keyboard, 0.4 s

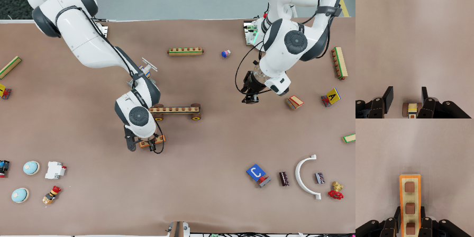R -147 1024 263, -1 100 0, -28 0 96, 32. L 273 835 416, -14 99 1, -1 1 -100, 48. Camera 1038, -2 94 35, 100 2 0

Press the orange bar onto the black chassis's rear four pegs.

R> d16 r47 w14 e1 x31 L> x1
